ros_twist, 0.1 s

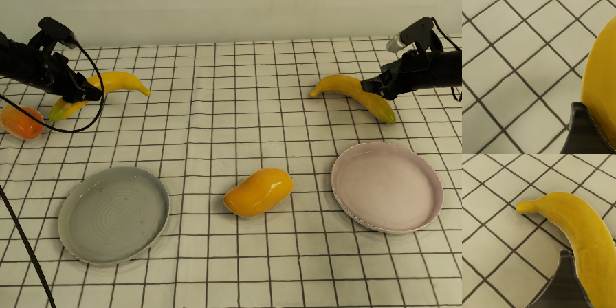R 602 -234 76, 59 52 -62, 65 -76 -1, 56. L 577 321 88, 44 -43 -79, -68 -74 3, 34. Camera 23 31 579, 62 3 -78, 0 -100 -4

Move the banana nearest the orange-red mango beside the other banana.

right_twist: {linear: {x: 0.000, y: 0.000, z: 0.000}, angular: {x: 0.00, y: 0.00, z: 0.00}}
right_gripper: {position: 0.056}
left_twist: {linear: {x: 0.004, y: -0.142, z: -0.018}, angular: {x: 0.14, y: 0.23, z: 0.28}}
left_gripper: {position: 0.000}
